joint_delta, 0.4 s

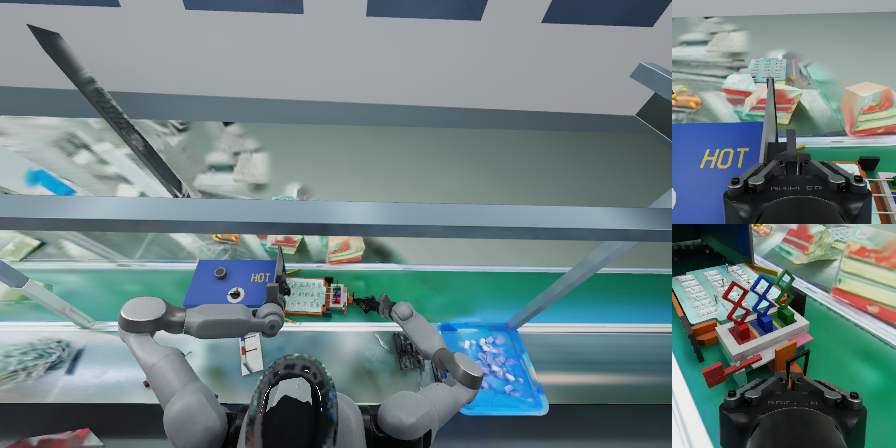R joints -27 43 -39 68 45 -2 -29, 579 -178 30, 49 65 -58, 80 -60 0, 5. L joints -27 -40 89 -123 -115 -11 -68, 551 151 267, 82 2 -58, 2 -100 0, 12. Camera -62 -48 1348, 66 -2 -75, 0 -100 3

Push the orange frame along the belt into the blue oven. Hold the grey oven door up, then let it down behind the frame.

R501555517508473469515495 L500500500500500500500488
